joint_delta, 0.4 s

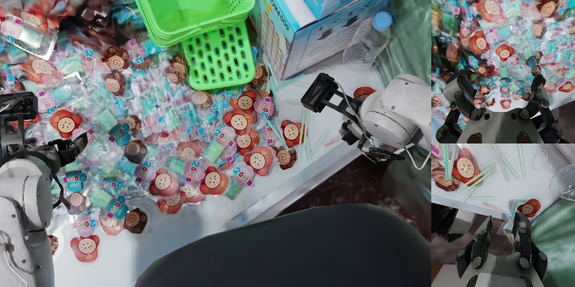R joints -30 -24 -2 -99 -28 6 50, 351 -325 68, 18 3 -98, 62 -78 9, 45. L joints 82 -78 -84 -106 76 -1 -70, 454 246 166, 55 -9 -83, -15 -99 0, 120. Camera 181 8 1123, 19 -5 -98, -27 -96 0

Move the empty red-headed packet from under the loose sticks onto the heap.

R504428515525426387563487
